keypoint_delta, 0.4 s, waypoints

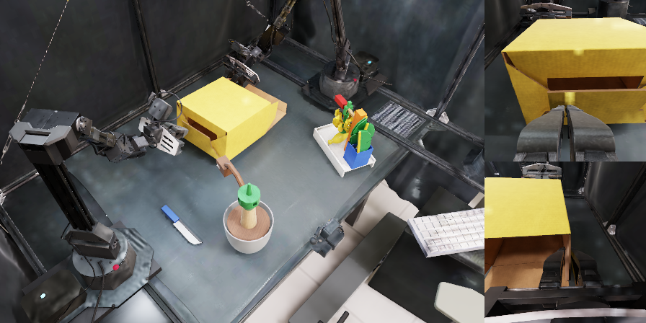R -71 849 1000, -67 33 -66, -71 -3 71, 3. L -175 814 778, 58 45 68, 76 2 -65, 0. Camera 918, 0 78 63, 100 0 0

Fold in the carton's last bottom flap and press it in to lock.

R496491496498514509504514503 L485515493502491505502491505
